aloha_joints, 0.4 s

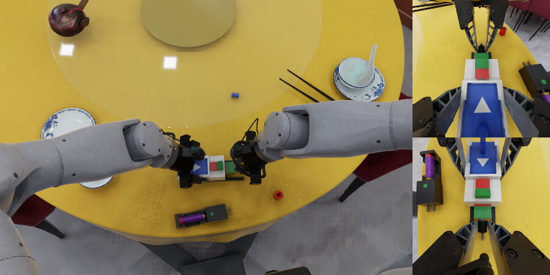R joints -2 -41 -42 -104 55 24 16, 329 -116 35, 5 36 -93, 99 -16 0, 16. L joints 8 -63 39 -86 -56 4 -25, 344 -22 28, -9 -59 -80, -99 16 0, 62. Camera 104 19 856, 37 -7 -93, -19 -98 0
[0.146, -1.096, 0.683, -1.496, -0.972, 0.068, -0.443, 0.75, -0.038, -0.718, -0.738, -1.817, 0.965, 0.422, 0.282, 0.20]

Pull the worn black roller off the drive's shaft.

[0.146, -1.096, 0.683, -1.497, -0.971, 0.070, -0.441, 0.60, 0.003, -0.620, -0.791, -1.837, 0.892, 0.384, 0.335, 0.04]
